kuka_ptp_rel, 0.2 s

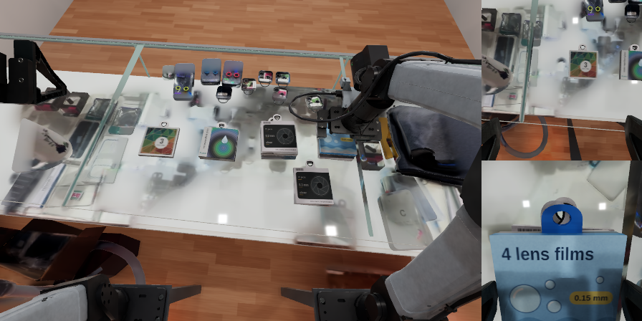R joints 0 111 75 -43 1 4, 393 -247 44, 19 -1 -98, -6 -100 -1, 98. L joints 14 76 99 -84 6 12, 274 299 329, 50 2 -87, 0 -100 -2, 98. Camera 52 2 559, 46 1 -89, 2 -100 0

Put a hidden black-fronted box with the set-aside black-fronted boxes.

R: PTP_REL {A1 1.04, A2 -1.78, A3 1.18, A4 -1.44, A5 0.22, A6 0.71}
R: GRIP(98.2)
